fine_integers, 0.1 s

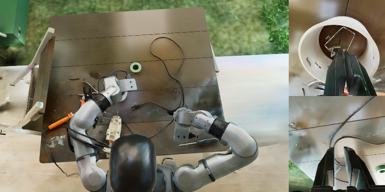R 236 -154 98, 24 -3 -97, 14 99 0, 13. L 365 107 29, 14 2 -99, -97 -19 -15, 2. Camera 33 -22 976, 31 1 -95, -2 -100 -1
23616,-15378,9797,2063,28862,-246,1291,36473,10736,2936,-23373,19264,-1494,242

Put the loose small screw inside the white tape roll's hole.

23615,-15353,9806,2053,28859,-245,1227,37006,10882,2516,-23328,19116,-1626,0
